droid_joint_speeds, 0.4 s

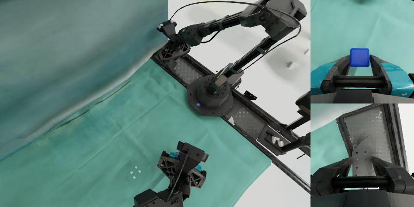R joints -83 -15 58 -19 30 39, 263 -467 48, 33 -12 -94, -28 -96 2, 46. L joints -19 44 -25 40 43 -62, -106 -169 56, 27 -62 -74, -93 -37 -3, 41. Camera -119 -17 689, 34 -31 -89, -68 -74 0

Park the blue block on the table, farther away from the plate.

[0.47, -0.08, 0.00, 0.03, 0.08, 0.02, 0.38, 0.18, -0.48, 0.77, -0.23, -0.38, 0.37, 0.49]
